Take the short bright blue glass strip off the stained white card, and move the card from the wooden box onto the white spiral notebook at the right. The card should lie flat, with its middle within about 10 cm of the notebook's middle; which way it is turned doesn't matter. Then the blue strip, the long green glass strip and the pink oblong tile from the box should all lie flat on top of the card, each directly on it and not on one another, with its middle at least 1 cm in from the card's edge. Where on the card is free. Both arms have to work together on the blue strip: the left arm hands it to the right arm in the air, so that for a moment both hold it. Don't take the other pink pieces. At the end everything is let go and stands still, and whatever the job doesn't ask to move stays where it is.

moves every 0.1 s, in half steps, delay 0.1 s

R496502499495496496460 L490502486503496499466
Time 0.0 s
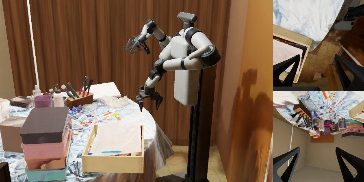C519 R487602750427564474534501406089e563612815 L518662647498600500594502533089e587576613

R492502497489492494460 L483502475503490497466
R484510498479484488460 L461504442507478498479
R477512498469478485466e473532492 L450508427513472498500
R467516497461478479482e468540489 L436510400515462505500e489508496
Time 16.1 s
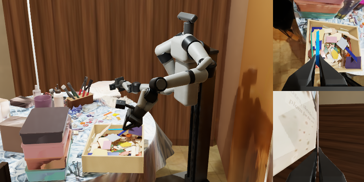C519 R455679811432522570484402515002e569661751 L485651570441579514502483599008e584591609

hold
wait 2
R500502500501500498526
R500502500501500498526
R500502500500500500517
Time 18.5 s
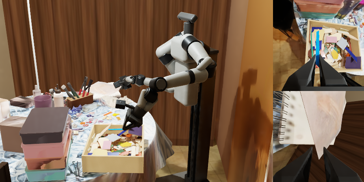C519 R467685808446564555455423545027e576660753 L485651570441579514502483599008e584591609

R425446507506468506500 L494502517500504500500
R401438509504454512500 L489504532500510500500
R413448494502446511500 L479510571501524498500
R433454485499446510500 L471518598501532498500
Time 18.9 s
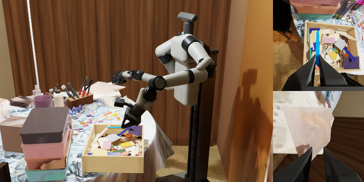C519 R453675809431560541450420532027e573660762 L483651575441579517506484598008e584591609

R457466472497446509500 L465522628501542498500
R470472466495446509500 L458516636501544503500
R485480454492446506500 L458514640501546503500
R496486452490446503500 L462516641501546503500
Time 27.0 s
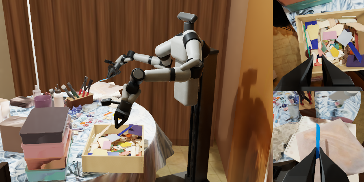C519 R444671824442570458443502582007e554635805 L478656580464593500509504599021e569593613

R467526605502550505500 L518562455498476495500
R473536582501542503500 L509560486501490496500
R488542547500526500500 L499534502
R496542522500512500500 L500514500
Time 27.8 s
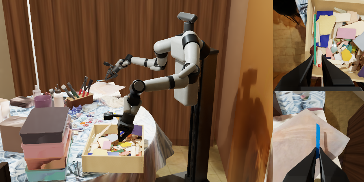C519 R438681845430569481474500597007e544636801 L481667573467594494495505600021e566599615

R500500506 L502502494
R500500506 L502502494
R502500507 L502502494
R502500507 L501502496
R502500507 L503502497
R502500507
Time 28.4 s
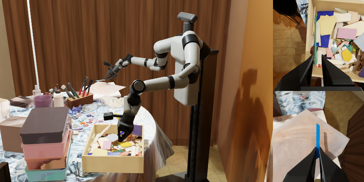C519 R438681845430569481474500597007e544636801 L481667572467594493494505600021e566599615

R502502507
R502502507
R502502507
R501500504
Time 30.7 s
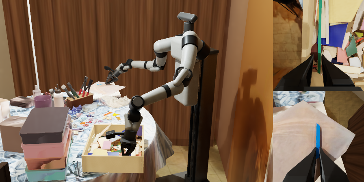C519 R439690846429568482474499597007e542636800 L485687568476597491493507599021e558605620

R501504496498500499520 L502514505502500501495
R501504496498500499520 L502508505502500501495
R501504498498500499514 L501504504503500499491
R501504496 L497500503502502501492
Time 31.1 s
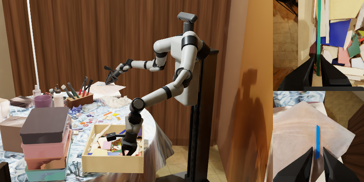C519 R439690846429568482474499597025e542636800 L486690568476597492493507600014e558606621

R501504496 L497498503502502501494
R501502496 L499498504502500501495
R499502496 L499498504502500501495
R500502494 L499498504503500499495
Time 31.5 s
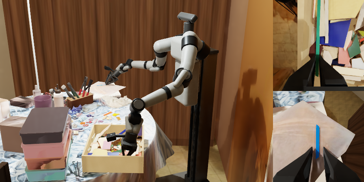C519 R439690846429568482474499597026e542636800 L486690568476597492493507600008e558606621

R502504494 L499498502501500498505
R501504496
R501504496
R502502494
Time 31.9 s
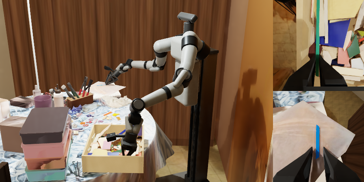C519 R439690846429568482474499597026e542636800 L486691569476597492493506600008e557606621

R502502494
R501504496
R501504496
R502502494
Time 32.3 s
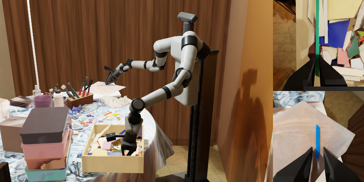C519 R439690846429568482474499597026e542636800 L486691569476597492493506600008e557606621

R502502494
R501504496
R501502496
R501502496
R502502494
R504488495 L500494500
R505472498 L500490500
R511448487497492501500 L496476505
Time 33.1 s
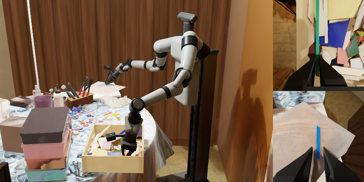C519 R438688846429568482474499597026e543636801 L486690569477597493493506600008e558606620

R520440475496486499500 L498462506
R517440440496470499500 L496434511501502503500
R511446410496456499500 L496418518
R510454384496448499500 L485418541501516503500
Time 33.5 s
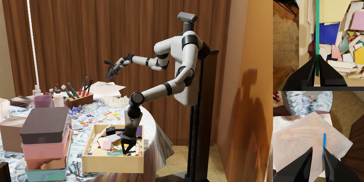C519 R440677838432567471460500592026e548636803 L486681571477597494493505600008e561603618

R511456381496448499500 L476428566503530503500
R509460369496446499500 L467448603508542501500
R512464366498448499500 L464458623511548500500
R514470361498448499500 L461466633508550501500
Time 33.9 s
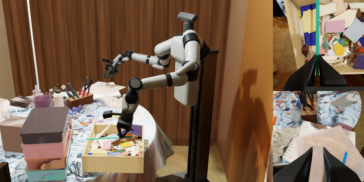C519 R441667815447567448431501572026e551634805 L481668586476597501515502599008e566595615

R519476358497448497500 L462472635506550502500
R524478362497452497500 L468482635506548502500
R524474362496452499500 L472488639506548500500
R528476361496450499500 L471494645508550503500
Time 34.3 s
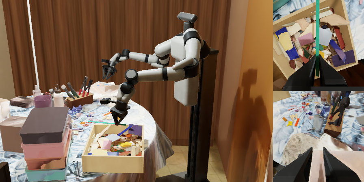C519 R444663788468567433411503545026e549631807 L475664611479597513545498589008e564591616

R530474364497450501500 L471494653508550503500
R532470363497452503500e469466514 L480496650508548503500
R535472362497454501500e463460514 L482498651507548505500
R539478367499456502500 L486500652509548505500
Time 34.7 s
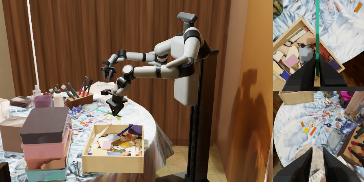C519 R450659761492565425401504514026e544627808 L470663638483596523571496570008e559591619

R538476369498456506500 L490502653509548505500
R538482377498462506500 L493502655507548505500
R534488389498468506500 L495502657506546506500
R521496423498482506500 L496502647508544507500
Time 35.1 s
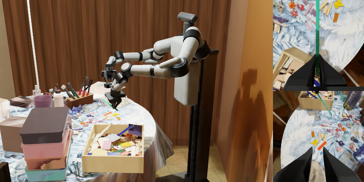C519 R457657736512565425401503486026e536622808 L468664665488595530589497546008e553593624

R512502449499492504500e481492493 L498502637508540507500
R504502476e490494499 L499504597504530506500
R506500489 L501502568503520503500
R501496496 L501502532502510501500e492514510
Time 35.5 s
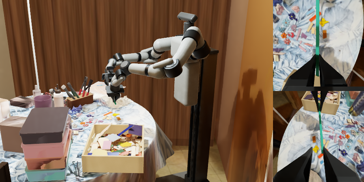C519 R460658727516564425402501480026e533621807 L467664688491593536597500523008e546596630

R501496496 L502504513e499512502
R501496496 L505504510
R503496497 L505502510
R503498497 L504500512
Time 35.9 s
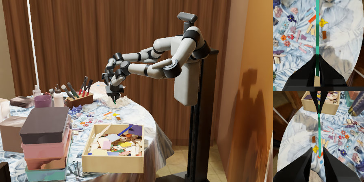C519 R459658727516565425402501480026e532621807 L467665689492593535598501521008e545597630

R503498497 L505500510
L505500510
L505500510
L505500510
L505500510
L504500508
L502500507
L501500504
L501498504
L501498504
L501498504
L501498504
L501498504
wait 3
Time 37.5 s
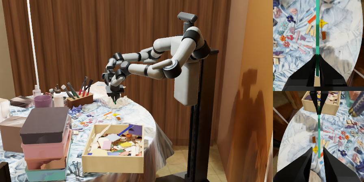C519 R460658727516564425402501480026e532621807 L467665690492593535598500521008e545597631

hold
R502512484
R501522468
R503530456500498500500
R500530458
R496526469
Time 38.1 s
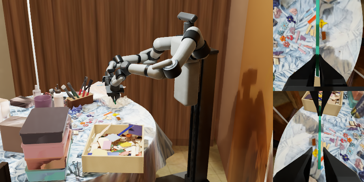C519 R461662720517565426403500478026e531623805 L467665690492593535598500521008e545597631

R499522478
R497514490500502500495
R497508497500502500495
R495506502501502498490
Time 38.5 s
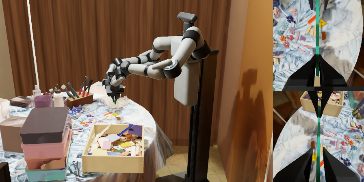C519 R461665716516564425402499478021e530625802 L467665690492593535598500521008e545597631

R497506501501502498490
R497504501501500498491
R499506502501500498494
R499506502501502498495
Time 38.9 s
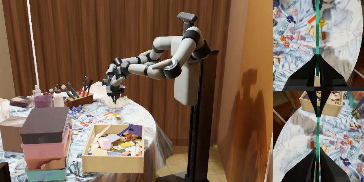C519 R461664716516564425402499478008e530625802 L467665690492593535598500521008e545597631

R499506502501502498495
R499506502501500498495
R499506502501500498495
R499506502500502500505
R499506502
R499506502
R499506502
R499506502
R499506502
R499506502
R499506502
R499506502
R500504500
hold
L500500500500500500520
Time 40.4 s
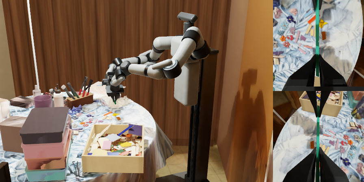C519 R461664716516564425402499479007e530625802 L467665690492593535598500521008e545597631

L500500500500500500520
L500500500500500500514
hold
hold
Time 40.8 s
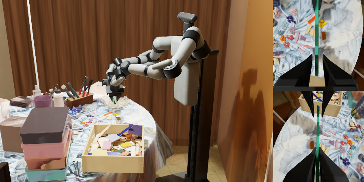C519 R461665716515564425402499479007e530625802 L467665690492593535598500521026e545597630

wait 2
R496500516 L503490486
R492500533 L506478472
R479492569496510499500 L505468432504488501500
R471482592492522499500 L501460396506476502500
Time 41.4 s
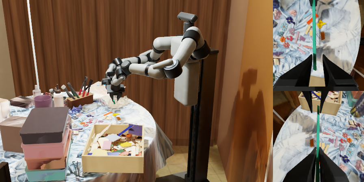C519 R458664722513564424402498482007e533625804 L469662687492592538598500521026e549596627

R468478614491532497500 L499472361509462503500
R470480619489534496500 L496486350514452503500
R470476625486538497500 L499502342514446503540
R475472623486540497500 L502512346513446505540
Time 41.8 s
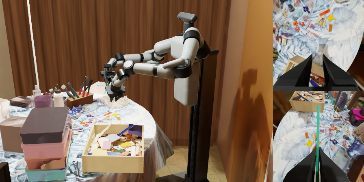C519 R451657743496559419400497503007e541625809 L467656664479589541590500544033e559594619

R480470622484542498500 L504516353513446505540
R483472624481544500500 L503518355513446505524
R488474628480548501500 L505522357513446507513
R492476629480550503500 L507528356513444507500
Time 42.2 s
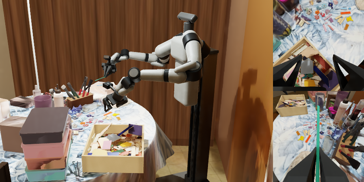C519 R446650769470550419405496532007e551630808 L466657638460583540569498573081e570596614

R494486630482552502500 L511534364511444504500
R496494630485552501500 L510538372511444506500
R498512629490552499500 L509542386513446507500
R500524630493554495500 L513548394513446507500
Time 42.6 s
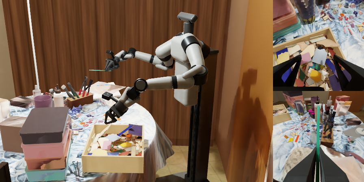C519 R444647795442542430423499563007e559636805 L465662613442576528538494592082e576601612

R505552621500552487500 L515558418513452505500
R507568617507550481500 L512562438511458504500
R510584603513546477500 L507560469508474503500
R511592593518542474500 L503554491504488501500
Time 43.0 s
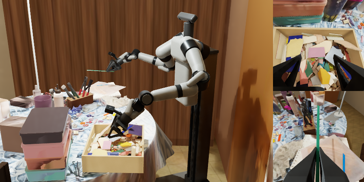C519 R445659822424551459454502589007e562638803 L467673598432572514507487599082e578608613

R512598572516536474500 L500528494
R513600560513530477500 L501510492
R505570534507518487500 L502502488
R496544511501508496500 L502500488
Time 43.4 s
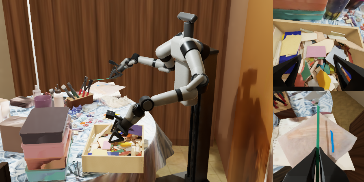C519 R448677834427565479472500596007e562639802 L467677599432571515506485599082e578612614

R492514499 L502500488
R494502498 L502500488
R494494500 L502500488
R494494500 L502500488
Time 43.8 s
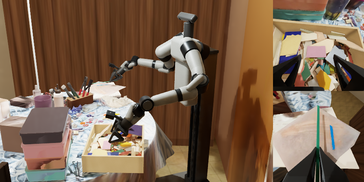C519 R448682835428566481475500597007e561640802 L467677599432571515506485599082e578612614

R494494500 L502500488
R494494500 L501500490
R494494500 L501498492
R496496501 L499498496
R498498499
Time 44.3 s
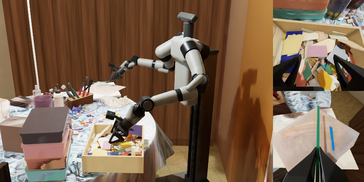C519 R447681835427566481475500597007e561640802 L467677598432572514505486599082e578612614

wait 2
R500512500 L497514501
R499524497 L492528506
R501538498 L485540512
R501544498 L482544519
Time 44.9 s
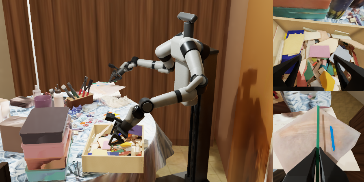C519 R447684835427566481475499597007e560640801 L467680596431572512504487599082e576613615

R500532500 L488534517
R499520497 L491524520504504499500
R498512499 L496522516
R498514499501498503500 L497522514
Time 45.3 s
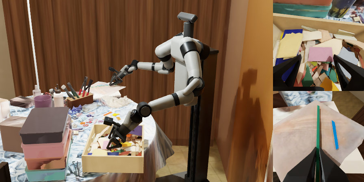C519 R447690835427566481475500597007e559641800 L464685597431572511503488599082e573617618

R500510500499500502520 L496512516504504499495
R500506500500500500520 L497506514503504499495
R499500497500500500514 L500504513503502499490
L502506511503502499490
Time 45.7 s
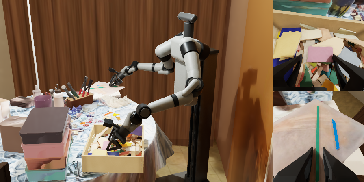C519 R447691835426565481475499597025e559641800 L464687597431572512504487599076e572617618

L500504511502502501490
L500504511502502501490
L499502510502502501490
L500502511503502499490
